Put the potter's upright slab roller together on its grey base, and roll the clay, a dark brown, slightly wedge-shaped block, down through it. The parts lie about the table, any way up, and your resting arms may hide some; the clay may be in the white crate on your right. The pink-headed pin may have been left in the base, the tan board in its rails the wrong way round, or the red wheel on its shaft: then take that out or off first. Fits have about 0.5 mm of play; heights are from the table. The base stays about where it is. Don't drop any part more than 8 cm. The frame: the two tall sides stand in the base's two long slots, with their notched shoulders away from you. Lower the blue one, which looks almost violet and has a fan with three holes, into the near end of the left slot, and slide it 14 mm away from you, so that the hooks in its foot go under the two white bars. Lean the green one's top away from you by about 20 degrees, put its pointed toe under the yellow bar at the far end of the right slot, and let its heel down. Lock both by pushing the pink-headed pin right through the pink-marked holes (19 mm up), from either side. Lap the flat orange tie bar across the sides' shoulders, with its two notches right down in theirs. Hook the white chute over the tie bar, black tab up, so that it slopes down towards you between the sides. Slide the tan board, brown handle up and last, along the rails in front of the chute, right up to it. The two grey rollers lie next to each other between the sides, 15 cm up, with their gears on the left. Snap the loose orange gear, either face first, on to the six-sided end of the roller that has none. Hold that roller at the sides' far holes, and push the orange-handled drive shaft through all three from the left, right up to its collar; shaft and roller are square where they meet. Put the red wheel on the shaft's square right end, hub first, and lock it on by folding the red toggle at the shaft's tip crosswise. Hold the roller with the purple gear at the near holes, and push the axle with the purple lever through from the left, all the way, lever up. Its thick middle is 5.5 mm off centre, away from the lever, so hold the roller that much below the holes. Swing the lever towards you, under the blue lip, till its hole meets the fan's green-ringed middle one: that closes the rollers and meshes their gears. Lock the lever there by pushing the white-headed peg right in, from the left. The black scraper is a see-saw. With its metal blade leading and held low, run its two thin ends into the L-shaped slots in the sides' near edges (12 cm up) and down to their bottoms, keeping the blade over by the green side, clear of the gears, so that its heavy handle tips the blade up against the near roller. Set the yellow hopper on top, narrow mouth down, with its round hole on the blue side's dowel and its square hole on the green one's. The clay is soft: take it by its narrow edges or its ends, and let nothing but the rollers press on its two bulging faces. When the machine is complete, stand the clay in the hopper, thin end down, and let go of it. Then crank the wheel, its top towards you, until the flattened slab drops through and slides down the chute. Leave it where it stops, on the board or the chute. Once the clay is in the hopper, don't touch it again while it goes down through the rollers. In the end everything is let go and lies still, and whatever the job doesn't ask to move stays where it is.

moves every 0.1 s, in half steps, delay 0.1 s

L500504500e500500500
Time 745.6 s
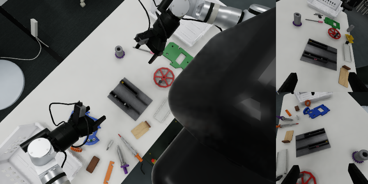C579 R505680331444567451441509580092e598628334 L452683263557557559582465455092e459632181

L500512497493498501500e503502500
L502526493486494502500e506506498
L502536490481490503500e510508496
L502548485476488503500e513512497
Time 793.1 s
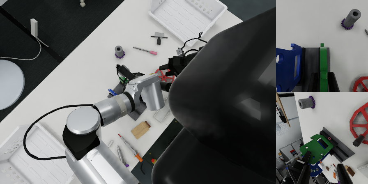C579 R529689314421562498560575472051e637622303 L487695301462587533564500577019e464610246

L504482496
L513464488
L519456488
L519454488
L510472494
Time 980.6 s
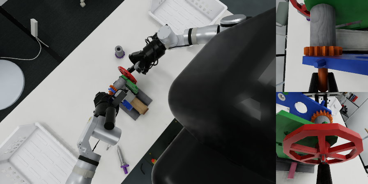C579 R486702318425544451434449556000e585635330 L461698284491578562566551445016e452625187

R498500494
R498500494
R498500494
R498500494
R498500494
R498500494
R498500494
R507496502
R516492509
R522490515
R523494517
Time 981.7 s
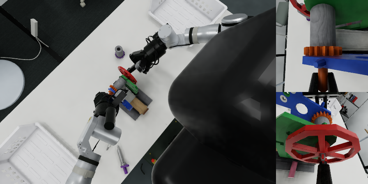C579 R487701319425543451434449556000e586635331 L461698284491578562566551445016e452625187

R520494514
R518496514
R518496514
R512498508
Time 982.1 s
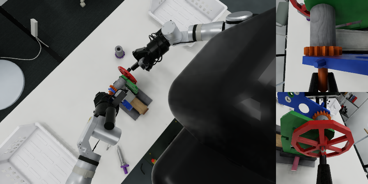C579 R491699321425543451434449556000e589633332 L461698284491578562566551445016e452625187

R512468508
R514436509
R512456511
R508488506
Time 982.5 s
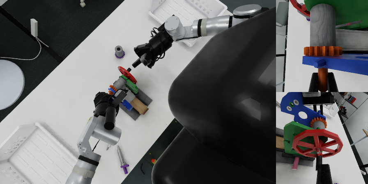C579 R493692323425543451434449556000e593629335 L461698284491578562566551445016e452625187

R504502502
hold
hold
L500502500499500499514
L500502500500500500509
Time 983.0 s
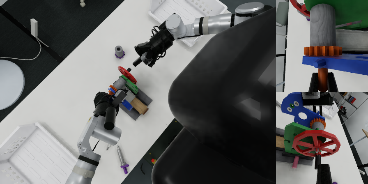C579 R493691323425543451434449556000e594628336 L461698284491578562566551445017e452625187

L500500500500500500506
hold
hold
hold
